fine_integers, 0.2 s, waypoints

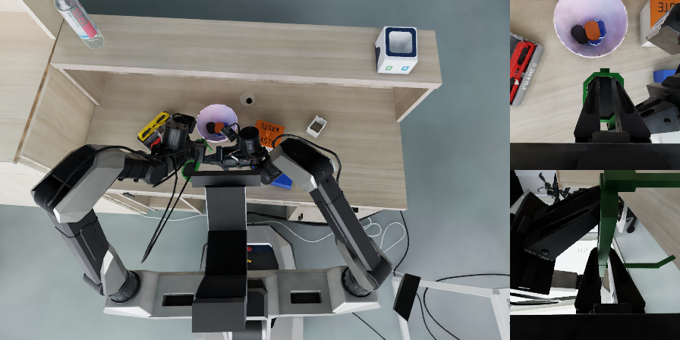R 331 121 161, 1 99 -13, 4 -13 -99, 10. L 379 126 178, 58 -29 -76, -33 -94 11, 12. Camera 30 -49 1002, 30 0 -95, -2 -100 -1
33087,12146,16139,-16977,-278,-420,965,37872,12592,17786,27348,-4067,9601,1223

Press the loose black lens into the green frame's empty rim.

32985,12289,16331,-16854,-430,-529,0,37582,12656,17180,27472,-4133,9376,1186
